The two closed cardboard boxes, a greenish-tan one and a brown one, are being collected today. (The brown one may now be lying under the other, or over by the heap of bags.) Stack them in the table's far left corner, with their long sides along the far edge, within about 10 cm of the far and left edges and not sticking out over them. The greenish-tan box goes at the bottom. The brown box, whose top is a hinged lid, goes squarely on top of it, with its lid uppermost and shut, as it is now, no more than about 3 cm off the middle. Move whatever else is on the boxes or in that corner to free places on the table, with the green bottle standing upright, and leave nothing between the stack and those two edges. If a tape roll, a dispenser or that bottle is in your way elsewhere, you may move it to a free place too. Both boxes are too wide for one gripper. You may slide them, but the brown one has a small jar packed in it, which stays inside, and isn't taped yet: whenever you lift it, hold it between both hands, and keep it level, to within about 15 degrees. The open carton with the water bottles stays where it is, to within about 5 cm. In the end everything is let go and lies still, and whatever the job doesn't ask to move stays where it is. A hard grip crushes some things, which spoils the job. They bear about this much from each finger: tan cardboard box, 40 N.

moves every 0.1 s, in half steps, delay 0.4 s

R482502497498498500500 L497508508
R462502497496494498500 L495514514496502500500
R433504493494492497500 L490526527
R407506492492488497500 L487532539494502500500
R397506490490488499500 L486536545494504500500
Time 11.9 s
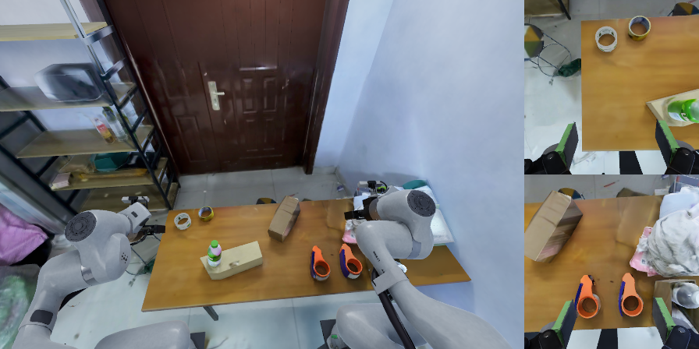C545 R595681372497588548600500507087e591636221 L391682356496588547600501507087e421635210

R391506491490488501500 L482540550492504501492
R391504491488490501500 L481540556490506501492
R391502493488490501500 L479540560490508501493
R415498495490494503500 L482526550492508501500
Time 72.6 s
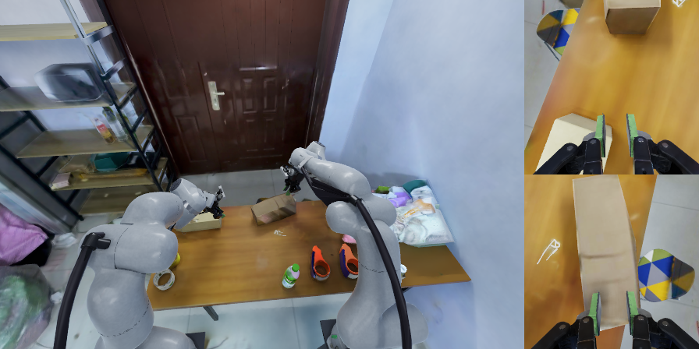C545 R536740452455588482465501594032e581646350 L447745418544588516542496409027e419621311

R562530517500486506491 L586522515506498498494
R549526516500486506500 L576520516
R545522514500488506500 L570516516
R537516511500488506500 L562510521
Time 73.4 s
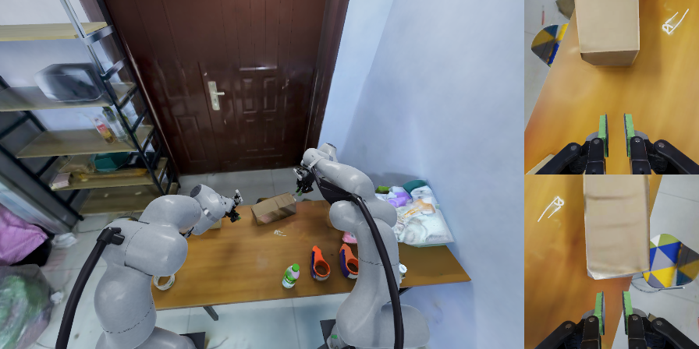C545 R554749457457588479459502591023e587656356 L467750416544588519542499409021e425623312

R485478491501492508500 L547482536
R483478489501492508500 L533482535
R483478489500492506500 L521488534
R485480489500492506500 L512496527
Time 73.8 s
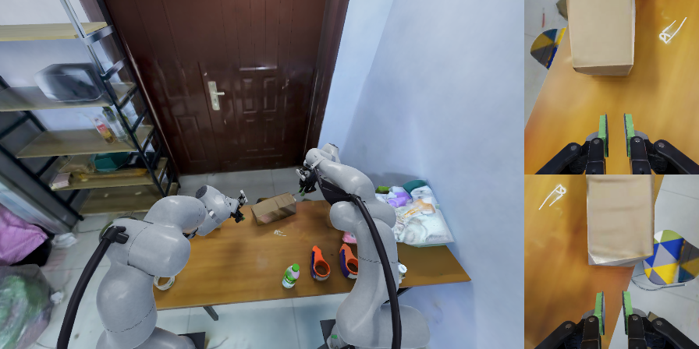C545 R558751458458588478457502590023e588659357 L473750416544587521543500410021e426623313

R487482489500494506500 L510502523
R489484489500494506500 L510502521
R491484489500494506500 L510502521
R491484489500494506500 L510502521
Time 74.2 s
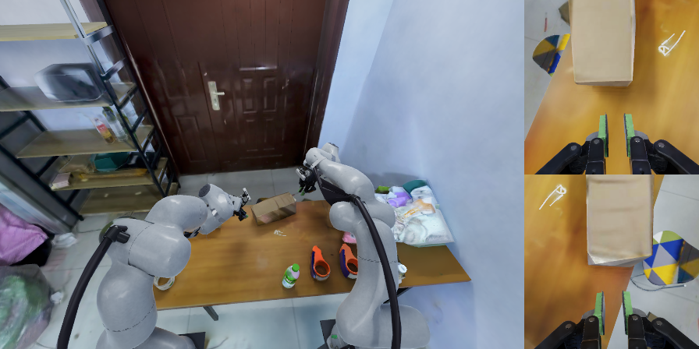C545 R557750459457588478457502590023e588660357 L476747418545587522544500410021e427624313

R495486490500496506500 L507502515
R497492492 L503502508
R500496494
R502502494
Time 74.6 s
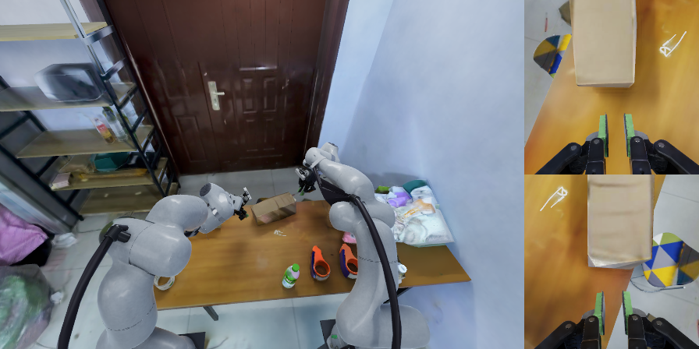C545 R556749458457587477455502589023e588660357 L477747420544587522543500410021e427624314

R500502496 L502496494
L502496494
R496500500 L500496494
R496498502 L500496496
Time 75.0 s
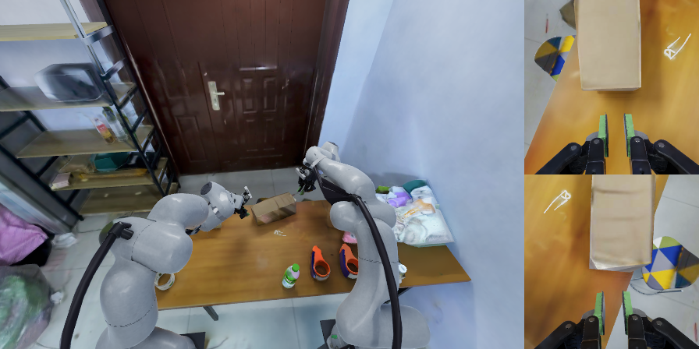C545 R556748457456587477454501589023e589659357 L477748422545587522543500410021e427626316

R496498504 L500496496
R496500504 L498496496
R496500504 L498496496
R496502504 L498496496
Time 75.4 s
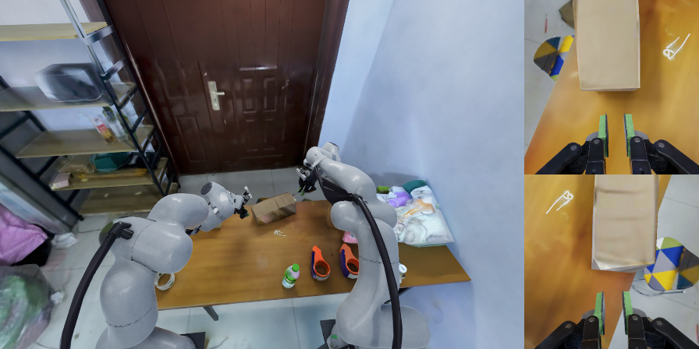C545 R556748457456586476454501589023e589658357 L478748421545587521543500410021e427626316

R498502504 L498496496
L498496496
L498498496
L498500496
L498502496
L496502496
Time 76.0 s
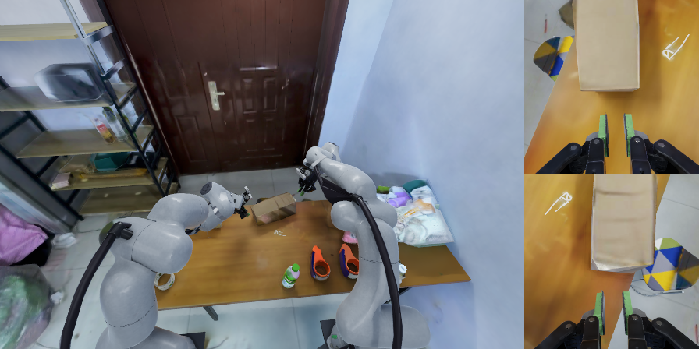C545 R556748457455586477454500589023e589658357 L478748421545587521543500410021e427625316

L498502496
hold
hold
hold
hold
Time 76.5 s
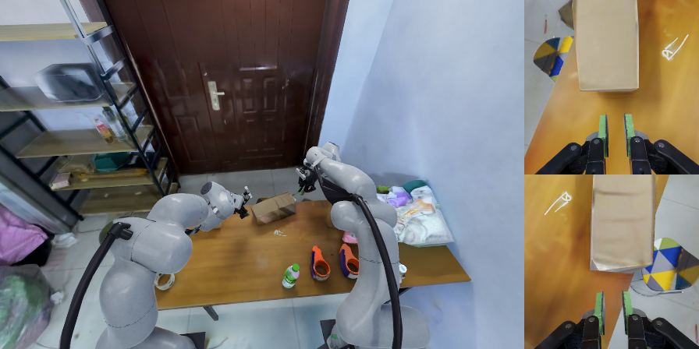C545 R556748457455586477454500589023e589658357 L478748421545587521543500410021e427625315

hold
R498520504500498500500 L504518504502498500500
R499538510500496500500 L508536503502496500500
R497566510 L510566505
R495590510 L515592511
R493582513 L517590515
R489582511 L520598520
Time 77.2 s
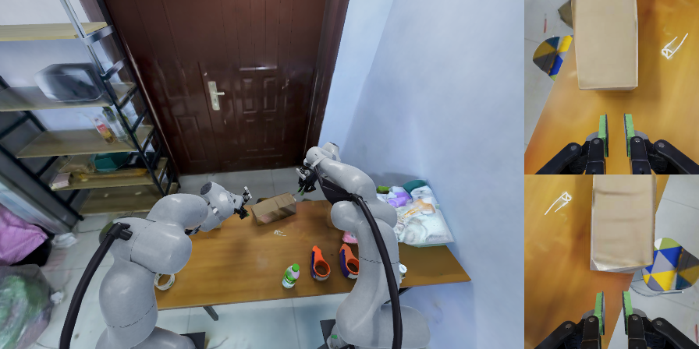C545 R556749457455586476454501589023e589659357 L477748420545587521543499410021e427626316

R485578509 L522596528
R472554502 L533570539506498496500
R462532497 L544548547506498496500
R457504493 L548520548506498496500
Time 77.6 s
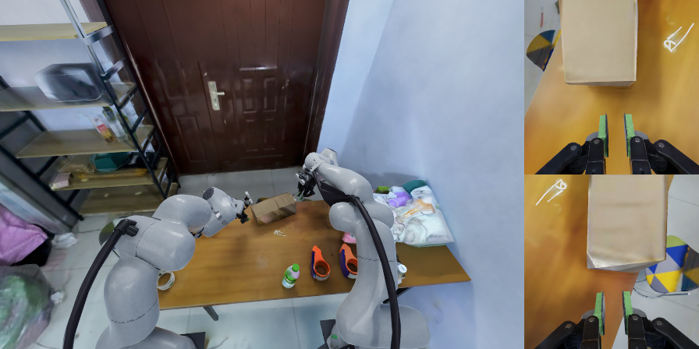C545 R556761456455586475454501589023e589664359 L478759418543588520544499410021e428629320

R457486488 L550502548506498496500
R465470487 L543488539
R473458484 L537482531
R483462485 L526492524
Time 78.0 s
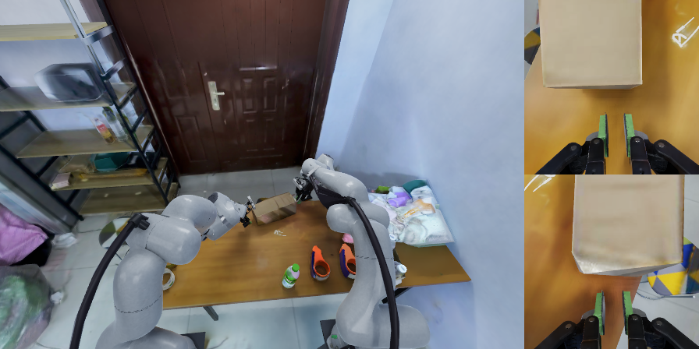C545 R551769456456586476453501588023e587667360 L482766421544587520544499410021e430634325

R489470487 L515500517
R491480487 L511504513
R491488487 L511504513
R491490489 L513504513
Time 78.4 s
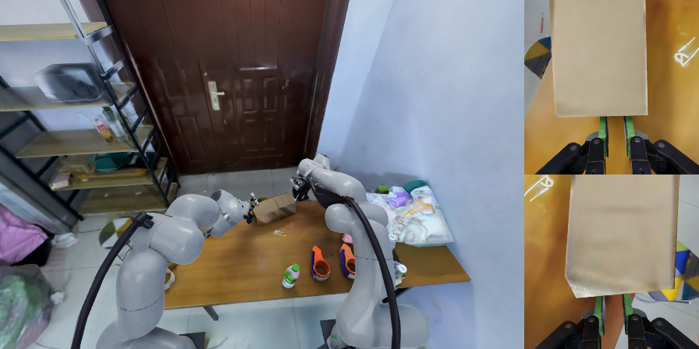C545 R548766456456587477452499588023e586665359 L486763424545587522544500410021e431635325

R489490489 L513504513
R489490491 L513504511
R489492493 L515504511
R490492495 L515504511
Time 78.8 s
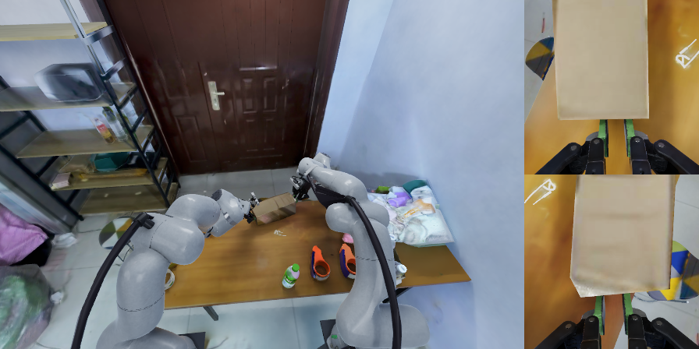C545 R548765455456587477452499588023e586663359 L486763424545587522544500410021e431635325

R490494495 L515504511
R490492495 L515498509
R488488495 L515492507
R488482495 L515486507
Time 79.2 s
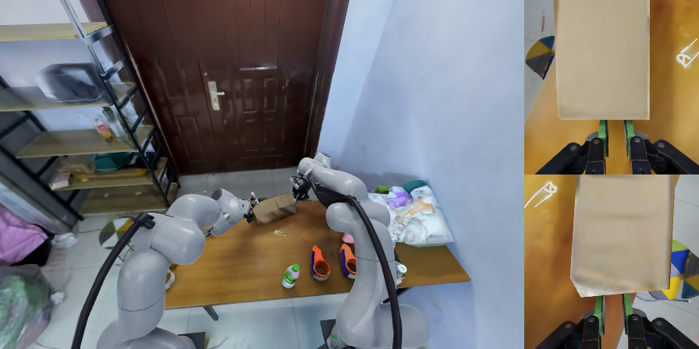C545 R548764455456587477453500588023e586662358 L485763424544587522545500411021e432635325

R488478495 L514480505
R487476493 L514474505
R489476491 L514468503
R489478489 L514464503
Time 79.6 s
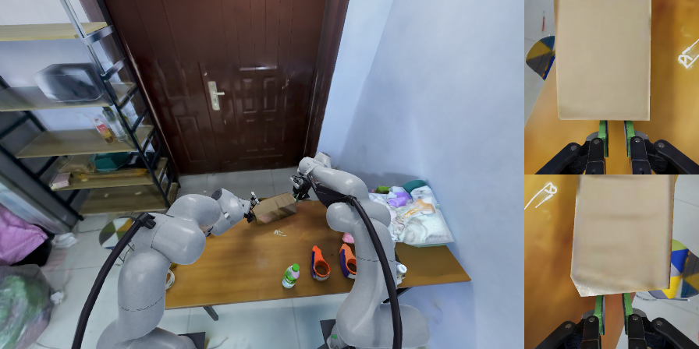C545 R549763455456587477454500589023e586661358 L485763425544587522545500411021e432635325

R489478487 L514460501
R489478487 L514456499
R487478487 L514454497
R487478487 L514452495
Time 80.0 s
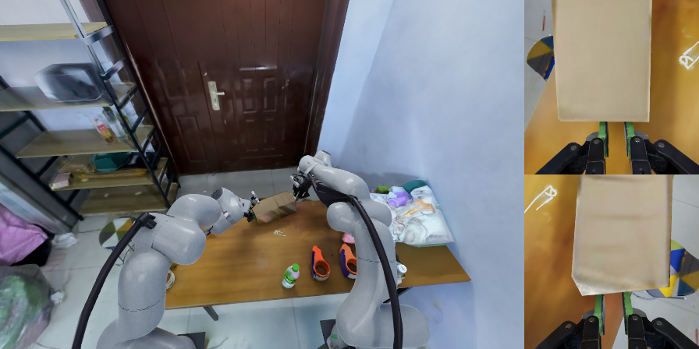C545 R549759456456587478454499589023e586660357 L485762426544587522545500411021e432635325

R487478487 L514452495
R485484487496496500500 L513458493
R485492487496496500500 L513464493
R485496485496496500500 L513470491
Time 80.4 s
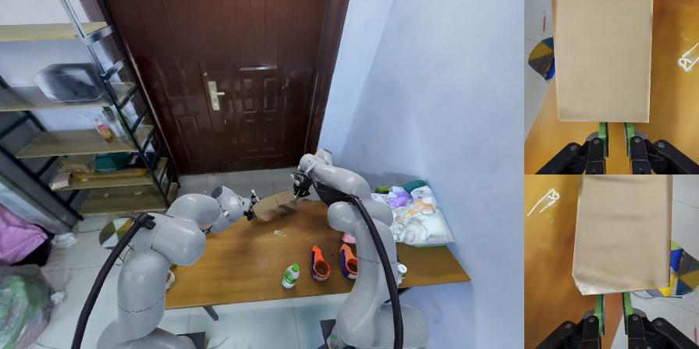C545 R549756456456587479454499589023e586658357 L486759426544587522545500411021e432634324

R485500485494496500500 L513474491
R485502485494496500500 L513474491
R485500487494496500500 L513474491
R485500487496496500500 L513474491
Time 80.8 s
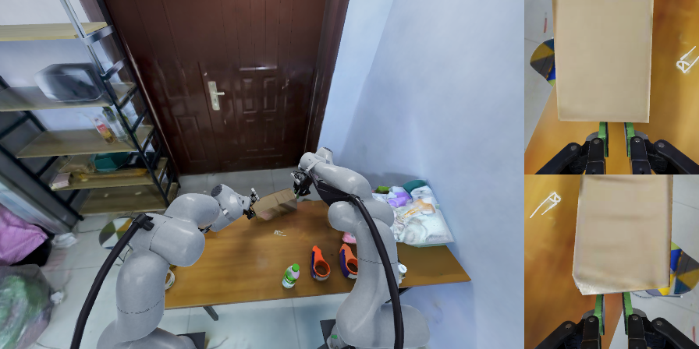C545 R549754456456587479454499589023e586657356 L486758427544587522545500411021e432633323

R485500487496496500500 L513474491
R485500487496496500500 L513474491
R485500487496496500500 L513474491
R485500487496496500500 L513474491
R485500487496496500500 L513474491
R485500487496496500500 L513474491
R466494483 L507468493
R448488476 L502462496502502498500
R421476470496500500500 L478448496502504498500
R401466464496502500500 L459436493502506498500
R411472465 L469438491502506496500
R405468464496500500500 L463432487502508494500
R401466462496500502500 L459428485503510494500
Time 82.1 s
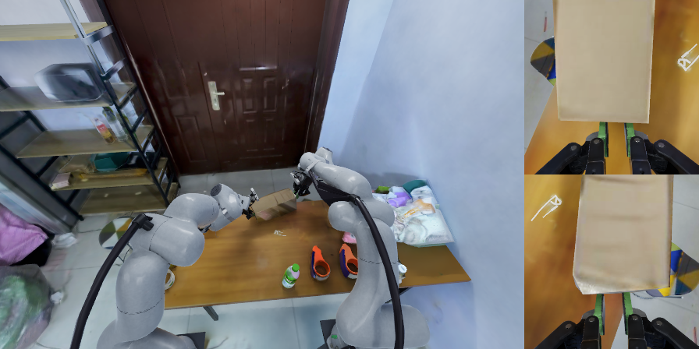C545 R547753455456587479455499589023e585656356 L483757427543588521544500410021e431633323

R405472466496502502500 L465432487505512494500
R397468464 L457430486505512494500
R391466465496504504500 L453428484505512494500
R399468468 L461432485505512494500
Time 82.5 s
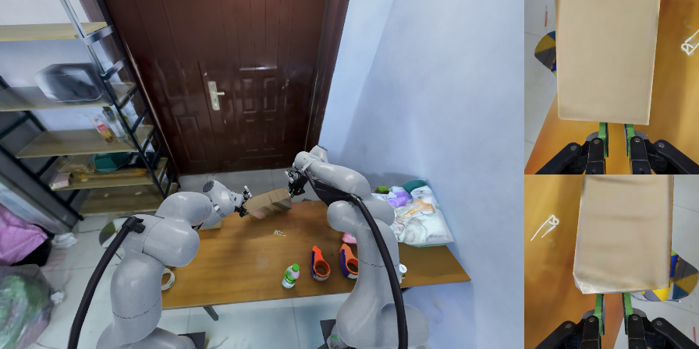C545 R538748453456588480458500591023e583651353 L473753427543588519544499410021e428630321

R395464469496504504500 L456430484505512494500
R391462469498504504500 L455430484505514494500
R397464472498504506500 L464436483506512496500
R393462473498504506500 L458436481504512496500
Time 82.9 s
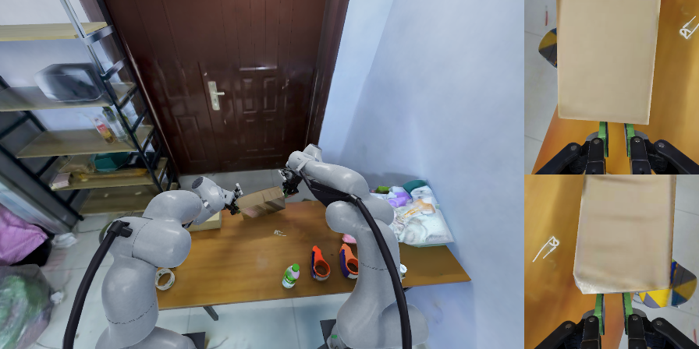C545 R528743450456588481460500592023e580647351 L462747427544588518541499409021e423626317

R389460473498506506500 L456434480503514494500
R398462476498504506500 L466440481503512494500
R392462477499506508500 L460440481505514494500
R388462477501506508500 L456442484505514494500
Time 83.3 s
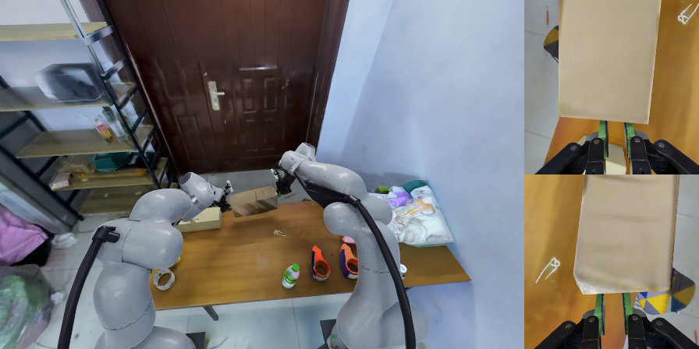C545 R516738446456588482463501593023e576644348 L449740426544588517537499407021e419623314

R398466480501506508500 L467448485505514494500
R392468481500506506500 L461450485505514494500
R388468481500508506500 L457452488503514492500
R396472484500506506500 L465458489503514492500
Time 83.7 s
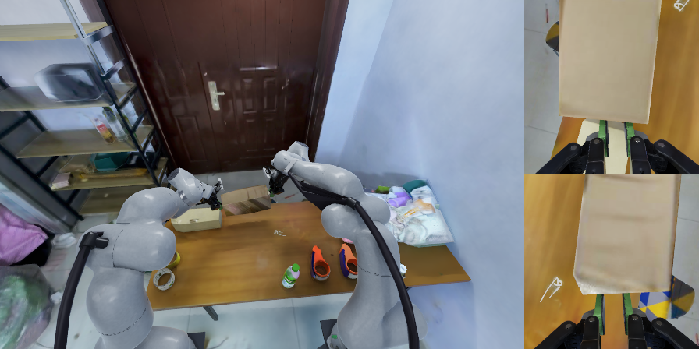C545 R507733443456588483466502594023e573642345 L439735425544588515535499406021e416621311

R390476485501506508500 L459460489503514492500
R386478485503506508500 L455464490505516494500
R395482489503506508500 L465468491505514494500
R389484489503508508500 L459472489505514492500
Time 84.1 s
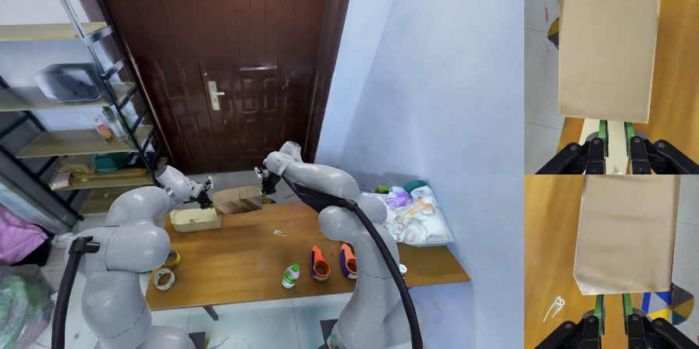C545 R496730440455588484470502595023e570640343 L427731424545588513531499405021e412620310

R385486487502508506500 L455478490503516492500
R395488493502508506500 L465482491503514492500
R389494493502508506500 L457488493503516492500
R385498495502508506500 L454496498503516492500
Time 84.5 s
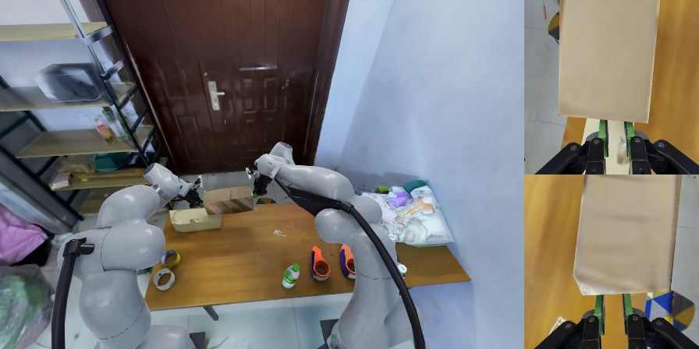C545 R485728437455588485473502596023e566640342 L416729424545589512528499404021e409620309

R394500501502506506500 L464500501503516492500
R388506503505506508500 L458506501503516492500
R380508508505508508500 L452508502503516492500
R391508513505506508500 L462506501503514492500
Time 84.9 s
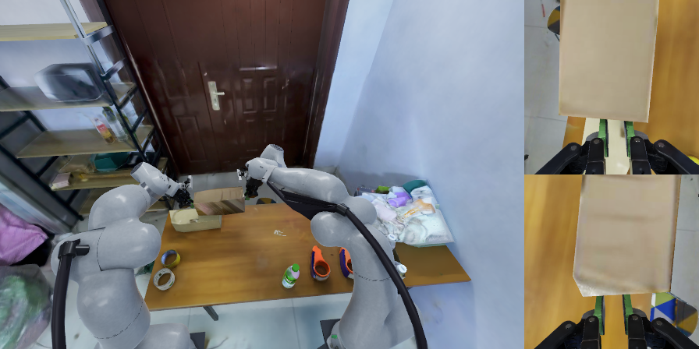C545 R472727432454588487477503597023e561640340 L402727422545589510524499403021e406621310

R383508514504506506500 L456506500503514492500
R379508514506508505500 L452506498503516492500
R389506517506506505500 L462504499503516490500
R385508518508506503500 L458504499503516490500
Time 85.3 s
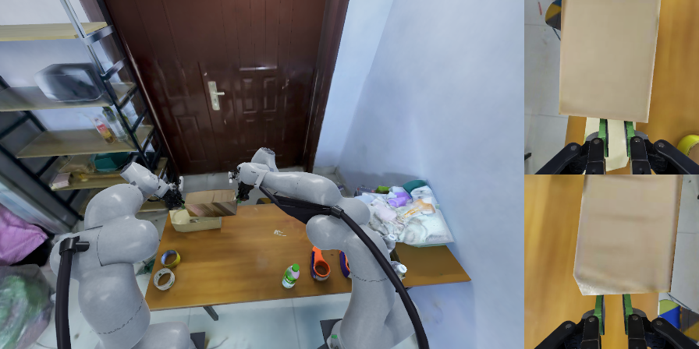C545 R462728428453588488481503598023e557642339 L392728421545589509520499402021e403623313

R381510516508508503500 L454504500503516490500
R393510521510506503500 L464504501503516490500
R393516521510506503500 L466510501503516490500
R397522521510506503500 L468516501503514490500
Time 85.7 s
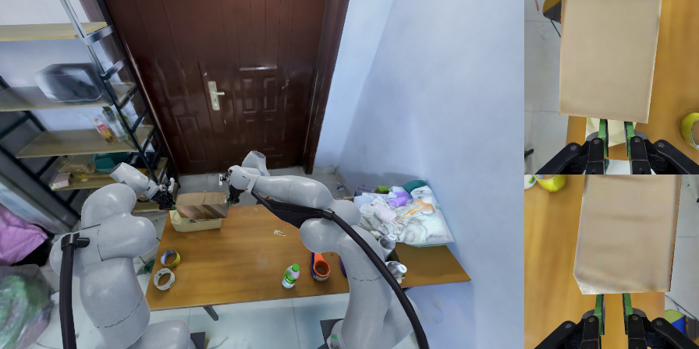C545 R450729425452587488484505599023e552645339 L380730421545589507517499401021e399626316

R414532525510506503500 L482526501503514490500
R428540530510504503500 L494534500503512488500
R449548534510502503500 L510542499503512488500e473522514
R463550537512502501500 L522546500503510488500
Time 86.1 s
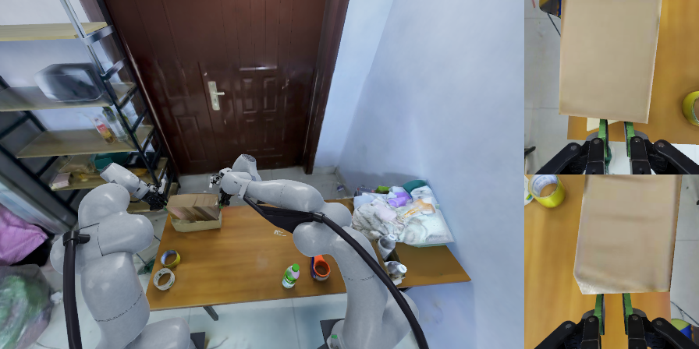C545 R439731422452587489487505599023e547650340 L369732420545589505513499401021e395630319

R471548539512500501500 L526544500505508488500
R475544536512500501500 L526540502505508490500
R475530536512500503500 L524526504507506491500
R473516534512498503500 L525514506507506491500
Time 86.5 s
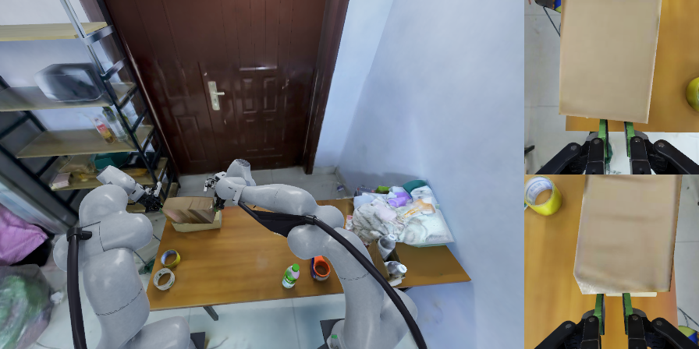C545 R434739421451587490489506599023e544655340 L364739420546589503511497401021e391634323

R487508533512498503500 L512506505509506491500
R497506532512498503500 L502504504507506491500
R505504534512498503500 L494502502507506491500
R506506530510496501500 L494504502507506491500
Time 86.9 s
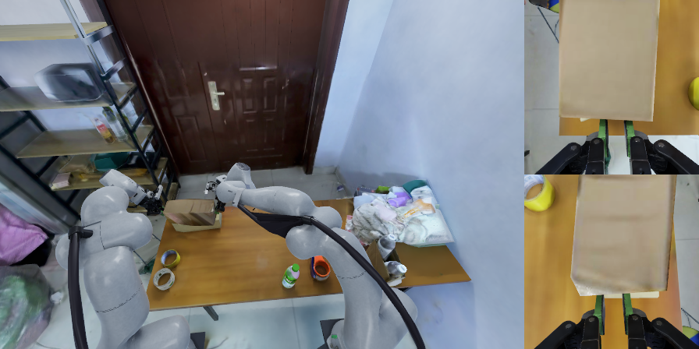C545 R434742422451587490490506599023e543657341 L364742420547588502510497401021e390635324

R514504529510496501500 L492502499507506491500
R520504528510496501500 L488502497507506491500
R526502528510496501500 L482502495507504491500
R532502527508496499500 L479500494507504493500
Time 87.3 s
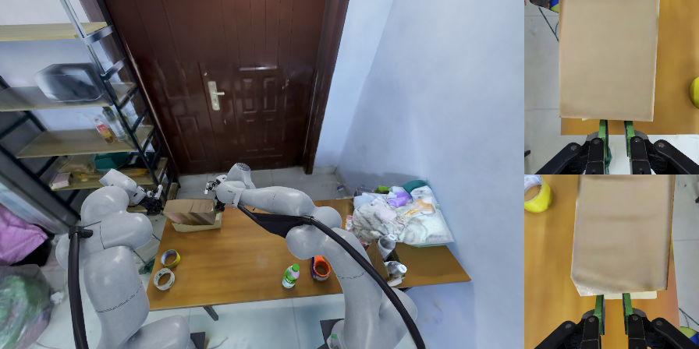C545 R434742422451587492491504600023e543656341 L363742421547588502510497401021e390636324

R536500527508496499500 L477502494507506493500
R532500525508496499500 L483502493507506493500
R526502526508494501500 L487504493507506493500
R520504524508494501500 L491504493505506494500
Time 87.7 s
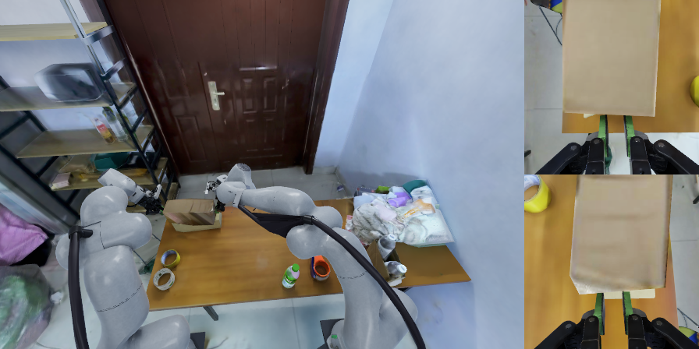C545 R435742423450586493491504600023e544655341 L362741421547588502511497401021e389636324

R516506525508494501500 L495506492505506494500
R514506525506496502500 L496506494505506494500
R512506525506496502500 L495506492505506494500
R512504523506498500500 L495506492505506494500
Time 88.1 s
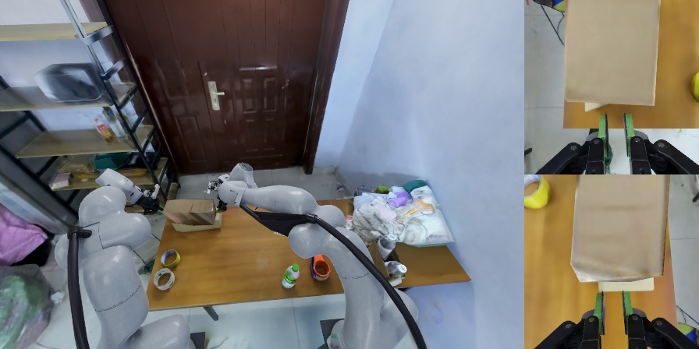C545 R437741423451587493491503600023e545654341 L360741421547588503511498401021e388637324

R507504517 L498504494505506494500
R501504512 L500502498505504494500
R498506506 L502500502504500496500
R496506504 L506498503
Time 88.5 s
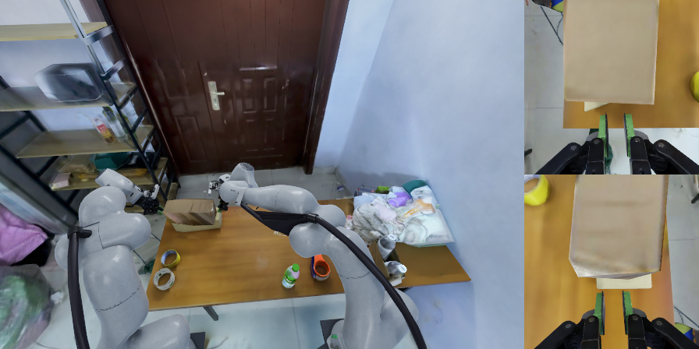C545 R439741424450587494490501599023e546653341 L360741420548588503509498400021e388637324

R496506504 L506496505
R496506504 L506498503
R496504504 L504498502
R496502504
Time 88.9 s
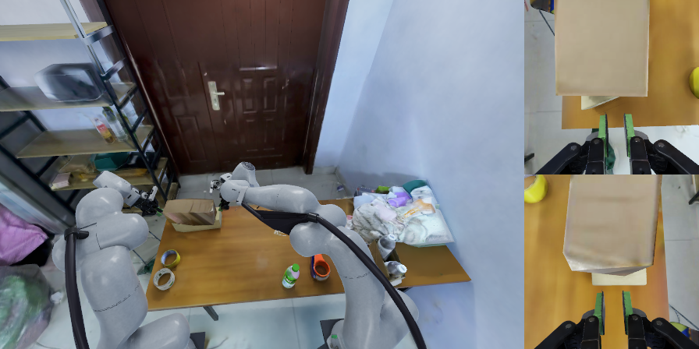C545 R439741425450587494489501599023e546654341 L359742420549587503508499400021e386637324

R496500504
R496498504
R498498504
hold
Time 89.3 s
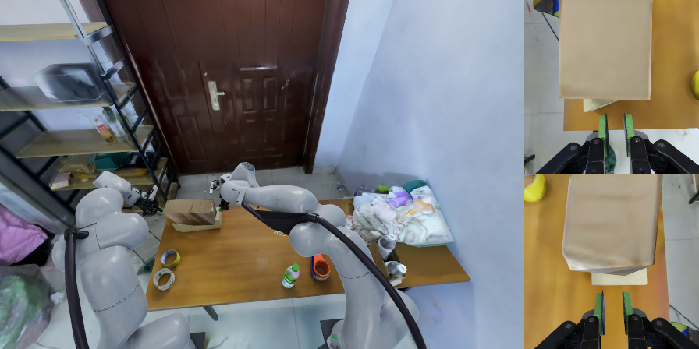C545 R439742425451587494489500599023e546654341 L360742420550586504508500400021e386637324

hold
hold
hold
R508484497 L494482498
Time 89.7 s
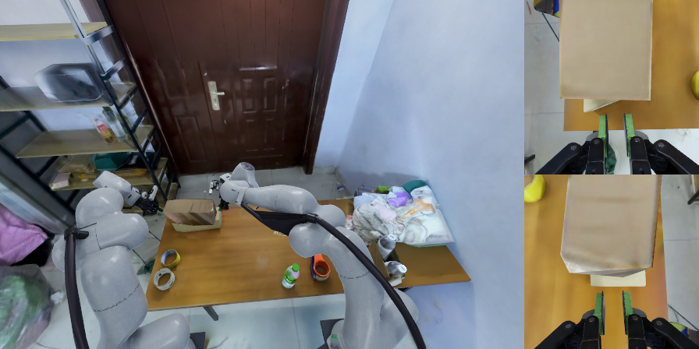C545 R439742426450587495489500599023e545654341 L360742420550586504508500400021e386637324

R514466497 L488464497
R528428498498500500509 L476426496500500500512
R544394494498500498509 L465392495500500500512
R558368493498500498540 L455370494498500500540
R565354489496500498537 L449362492496500500538
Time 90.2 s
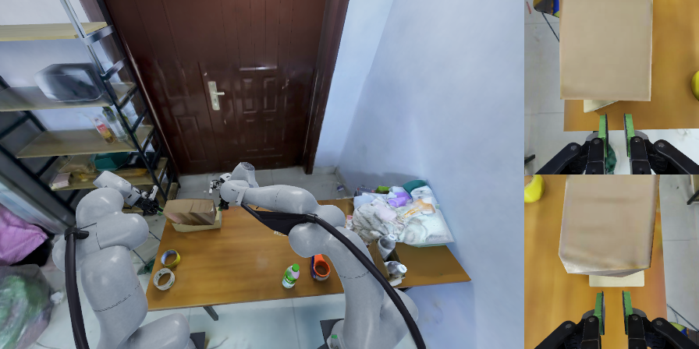C545 R438741427450587495490499599023e546653341 L359741420550587504508500400021e386637324

R563378485496500496540 L453386490496498500540
R554408479496502496540 L457414489494498502540
R540452477496502496529 L469456491492498503530
R528484476496502496517 L479484492490498503519
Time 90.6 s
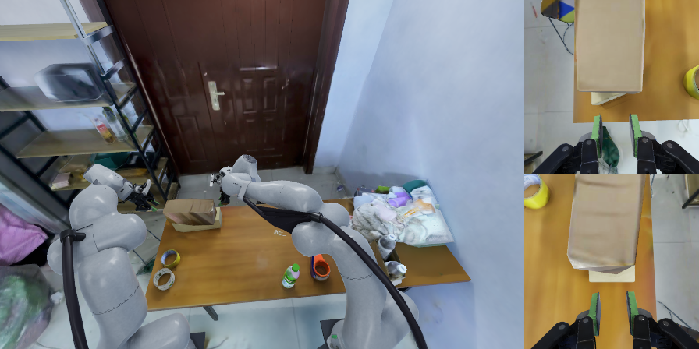C545 R443723429449586496489498599052e549648339 L354722421551586506507503400051e386634321

R520500474496502496505 L485500491490498503507
R516504477 L485508491490498505500
R516500479 L485508491490498505500
R514496481 L485508491490498505500
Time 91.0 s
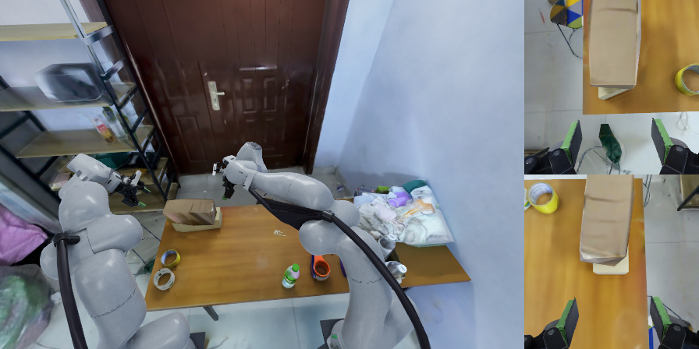C545 R447714429449586496489498599087e552643337 L351713420551586507507504400087e385634319

R513496485 L488506495492500503500
R509498489 L490504499
R504502496 L494502502
L496502502
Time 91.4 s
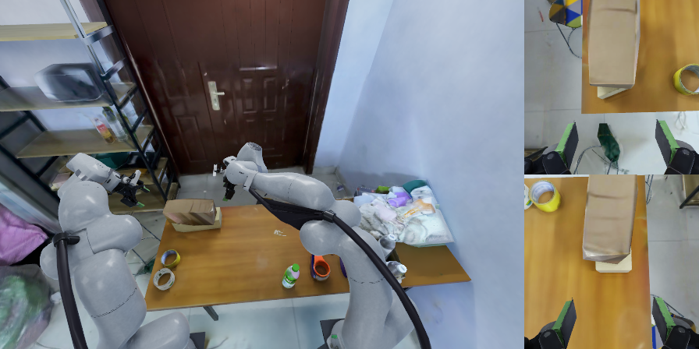C545 R448714427450587495489500599087e553641337 L351713419550586505508501400087e385634320

R494504504
R495504506
R495502506 L504498498
R494502504 L504498498
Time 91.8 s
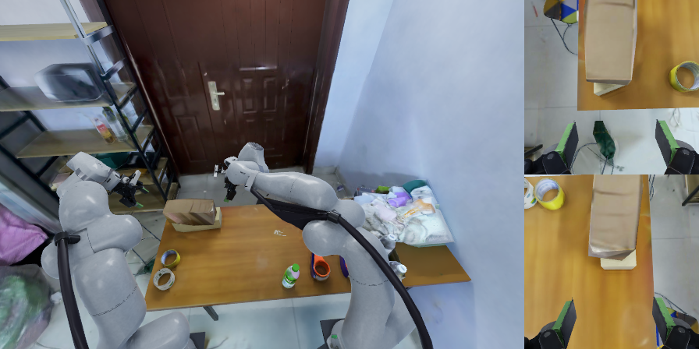C545 R450713426451587494490501599087e554639335 L349714419550587503508499400087e384635320

R494502504
R494502504
R496502504
R496502504
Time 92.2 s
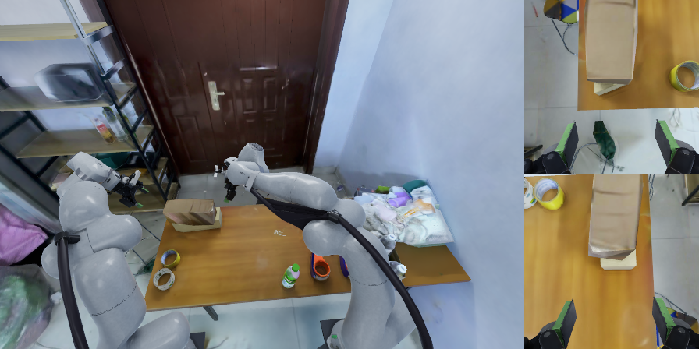C545 R449714426451587495490500599087e554639335 L349714420550587503508499400087e383635321

R496502504
R496502504
R496500504
R496498504
R496498502
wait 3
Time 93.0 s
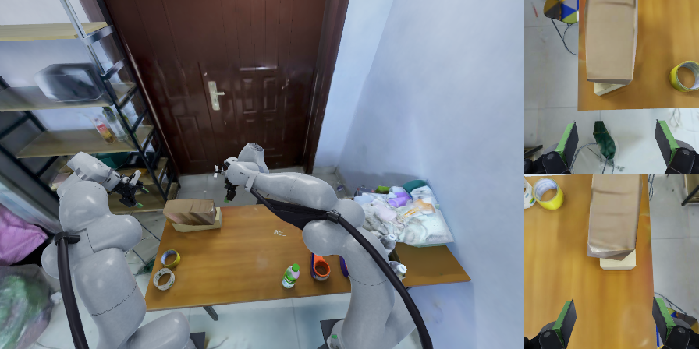C545 R449714426451587495490500599087e554639336 L349714420550587503508499400087e383635321

hold
hold
hold
hold
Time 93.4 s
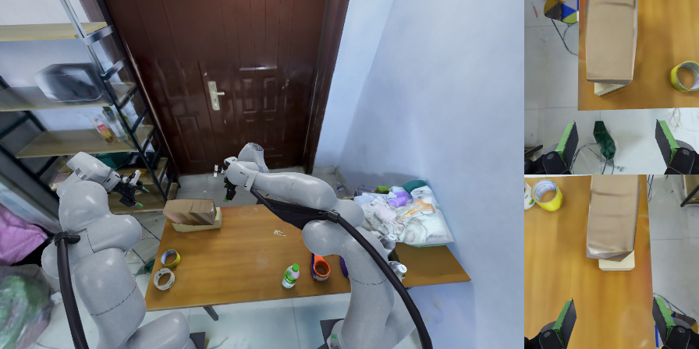C545 R449714427450587495490500599087e554640336 L350714419550587503508499400087e384635321

hold
hold
hold
hold
